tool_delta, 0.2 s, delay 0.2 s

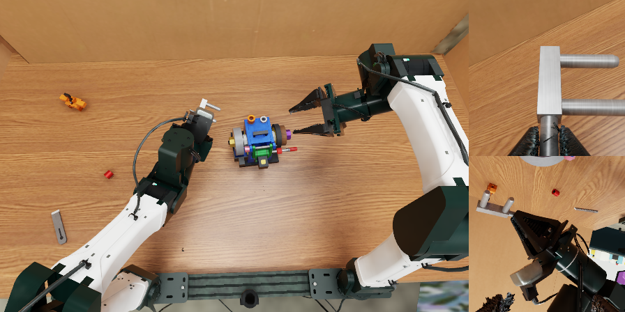R 141 518 287, -86 51 -1, 15 24 -96, 41. L -95 603 326, 12 40 91, 92 30 -26, 10. Camera 785, 1 93 37, 100 -1 0

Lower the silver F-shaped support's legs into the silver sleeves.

R441513492504509492501 L532523467489518540490
